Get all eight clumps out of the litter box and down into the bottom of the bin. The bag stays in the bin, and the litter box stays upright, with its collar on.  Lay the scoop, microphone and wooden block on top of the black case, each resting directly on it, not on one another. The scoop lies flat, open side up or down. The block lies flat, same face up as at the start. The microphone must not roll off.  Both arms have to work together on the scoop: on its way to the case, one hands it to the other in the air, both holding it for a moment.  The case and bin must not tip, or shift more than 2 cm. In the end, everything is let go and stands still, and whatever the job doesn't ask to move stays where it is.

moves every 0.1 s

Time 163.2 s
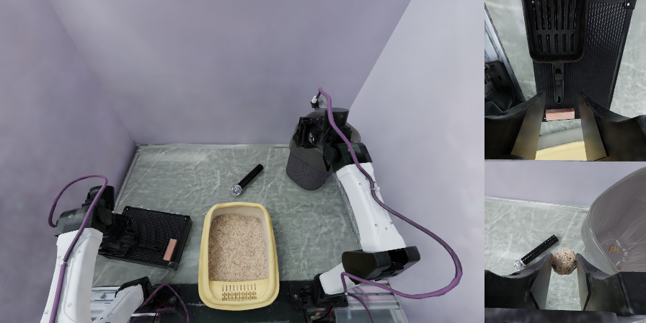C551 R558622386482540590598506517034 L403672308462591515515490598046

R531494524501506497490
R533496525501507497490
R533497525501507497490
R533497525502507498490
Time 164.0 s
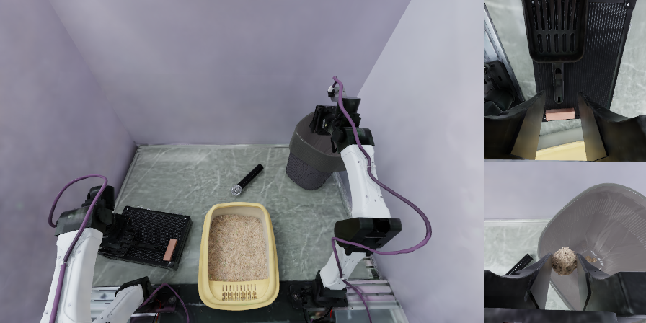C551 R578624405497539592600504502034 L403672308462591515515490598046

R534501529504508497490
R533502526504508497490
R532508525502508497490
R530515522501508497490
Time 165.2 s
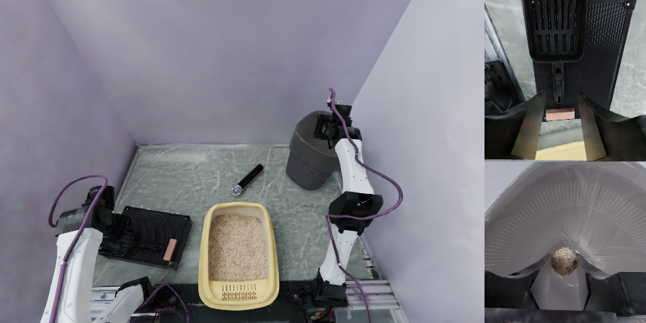C551 R593651418508554584599502489034 L403672308462591515515490598046

R505525494491501499490
R504518494492501499490
R504518494492501499490
R505520495492501499490
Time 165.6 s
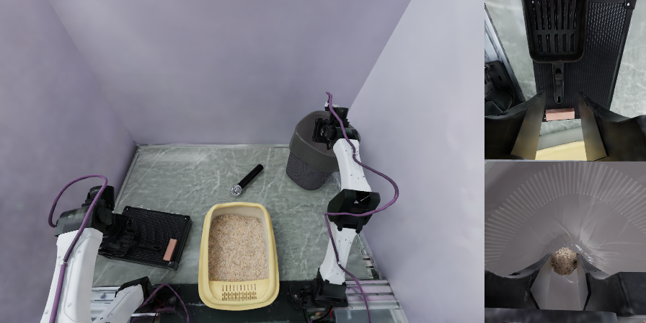C551 R593657418508560580599502489034 L403672308462591515515490598046

R505519494493501499490
R505512494494501499490
R505509494495501499490
R505510495495501499490
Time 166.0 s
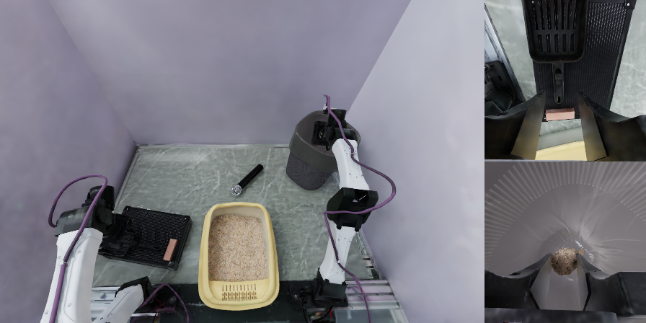C551 R594662418508563577599502489034 L403672308462591515515490598046

R504511495495501499490
R504509495495501499490
R504505496496501498515
R504502496497501498515
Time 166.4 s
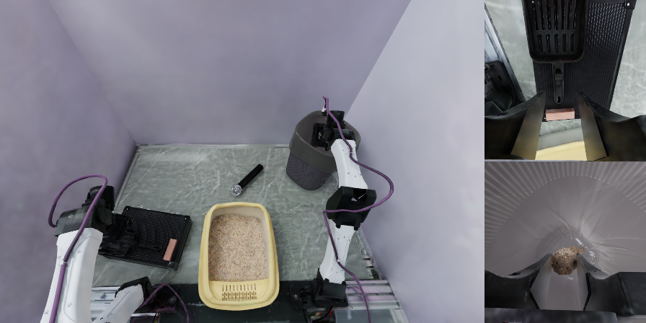C551 R594665418508566575599502488041 L403672308462591515515490598046

R504500496498501498514
R504499495
R504498495
R504498495
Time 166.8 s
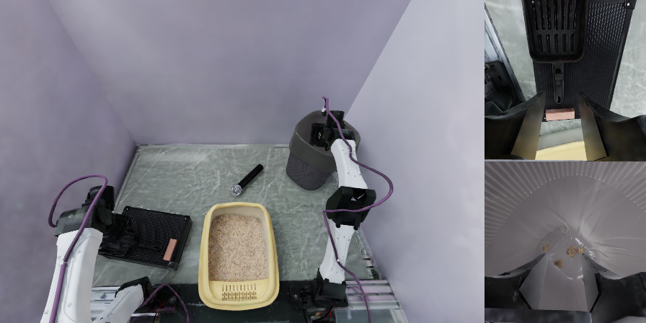C551 R594665418508566575599502488048 L403672308462591515515490598046

R504498495
R504498495
R504498495
R503498496
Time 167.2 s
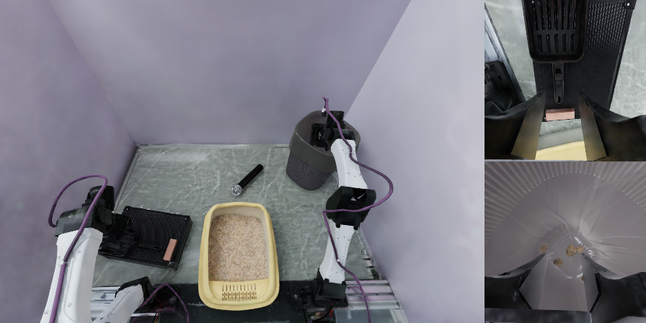C551 R594665417508567574599501488048 L403672308462591515515490598046

R503497497
R502497499
R501497499
R501497499
R501497500
R501497500
R500497500
R500497500
R500498500
R500498500
R500498500
R500498500
hold
R500498500
R500498500
R500498500
R500498500
R500498500
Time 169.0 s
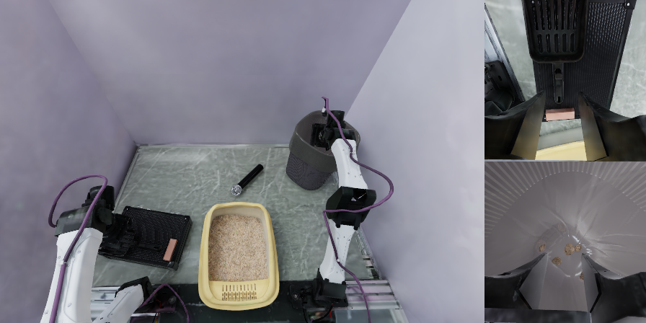C551 R595665417509567574599500488048 L403672308462591515515490598046

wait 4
R500494500502500500500
R499488500504500500500
R499473500508500499500
R498457501513499499500
R497436501519499498500
R496419501524499497500
R493412500526499497500
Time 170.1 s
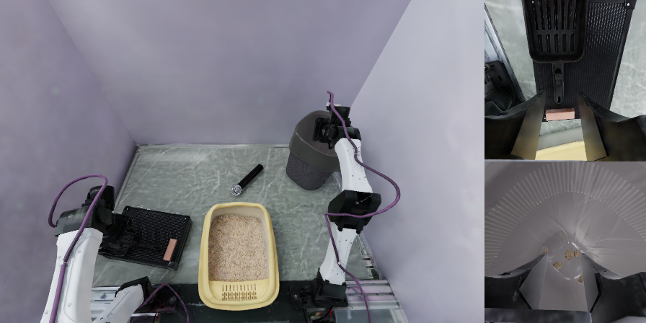C551 R595651417510557582599500488048 L403672308462591515515490598046

R491415499526498497500
R483432493521498498500
R474449487516497499500
R464468480510496500500
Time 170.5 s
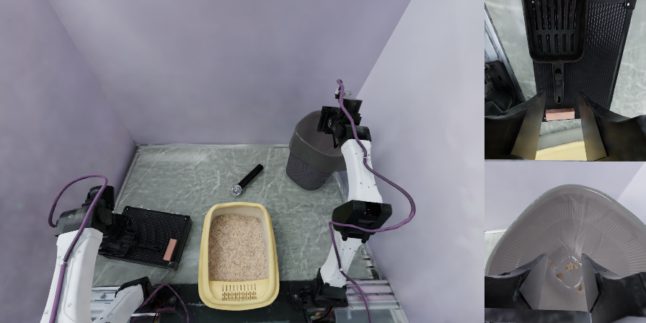C551 R592633414511541590599500489048 L403672308462591515515490598046

R458478475507496501500
R460484475506496502500
R462486474505497503500
R463488474505498504500
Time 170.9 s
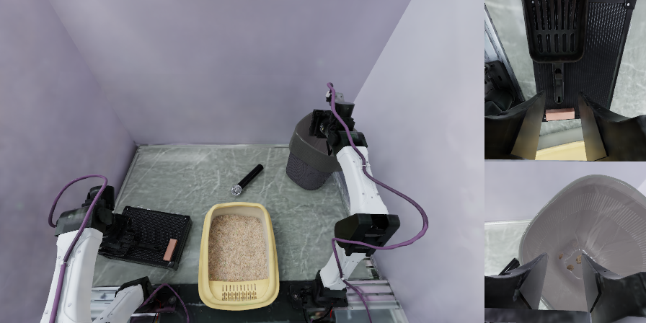C551 R580631405506540591600499494048 L403672308462591515515490598046

R463491474503498504500
R461493472503498505500
R461493472502498505500
R463496471502499505500
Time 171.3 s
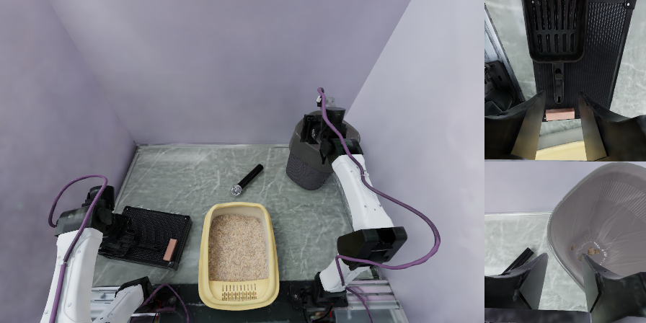C551 R569630396501541591600500498048 L403672308462591515515490598046

R463496471502499505500
R463499470500499505500
R464500471500499505500
R464501470500500505500
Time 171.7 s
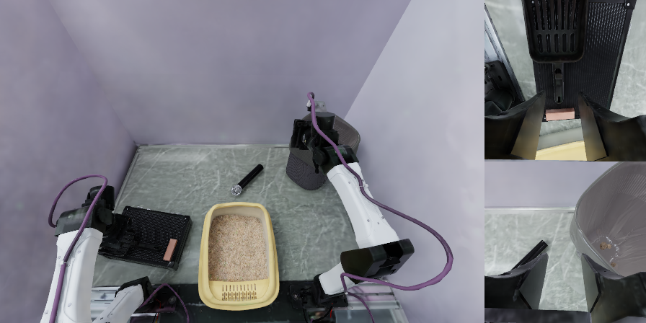C551 R558628388497540592600502502048 L403672308462591515515490598046

R465506468498500505500
R466507468498500505500
R466510468497500505500
R467514468497500504500
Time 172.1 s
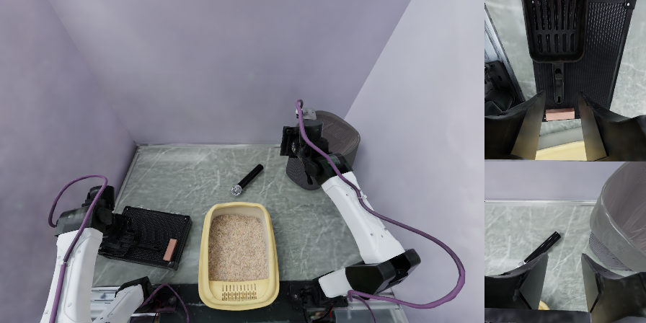C551 R546629378493541591600504506048 L403672308462591515515490598046

R469517470497500504500
R470521471497500504495
R472524472497501504495
R473524474497501504500
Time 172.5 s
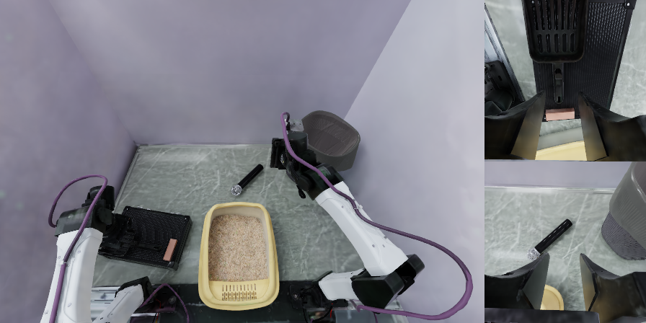C551 R536635369490544589599504509044 L403672308462591515515490598046

R471524475499501505500
R471524476500501506500
R471523476500501506500
R471521477501501506500
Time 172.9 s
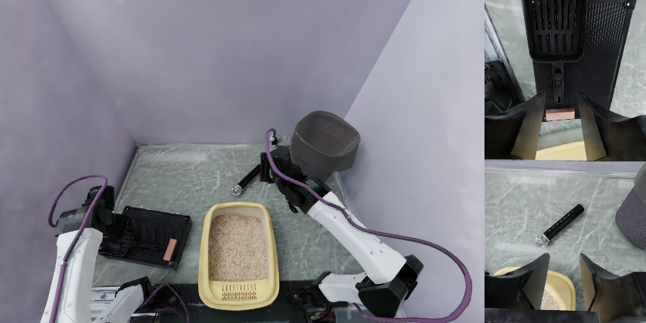C551 R527643361487548587599505513044 L403672308462591515515490598046

R470520478501501507500
R471521478501501507500
R471522477500501507500
R471522477500501507500
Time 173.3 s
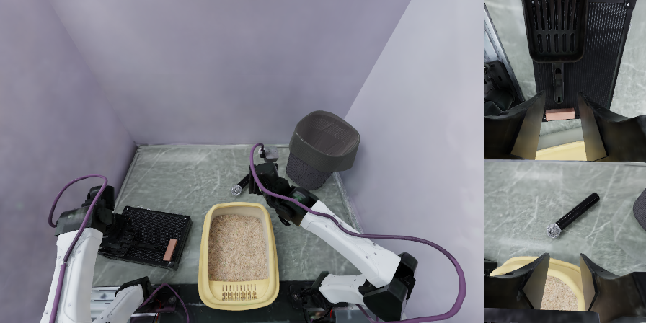C551 R518650353483549586598507516044 L403672308462591515515490598046

R471522477500501506500
R471523477500501506500
R471524477500501506500
R472526478500502506500
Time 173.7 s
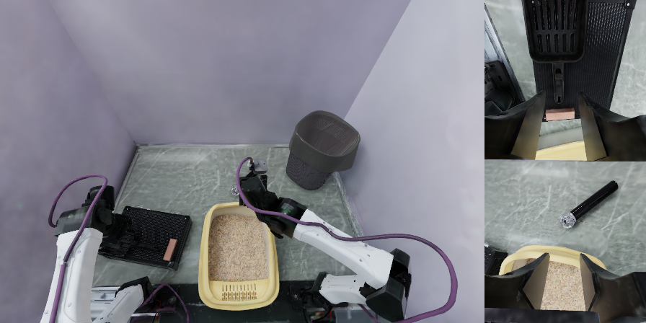C551 R509656345478549584598510520044 L403672308462591515515490598046

R470529477500502506500
R469531478499503506500
R470531479499503505500
R471534481499503506500
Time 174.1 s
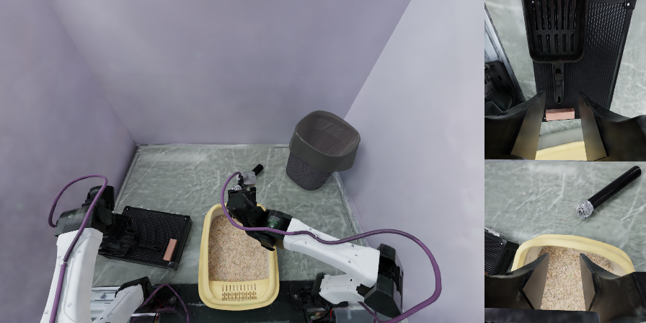C551 R499663337474549583597513522044 L403672308462591515515490598046

R473536482500503506500
R477535485500503506500
R480539491500504506500
R483542496501504506500
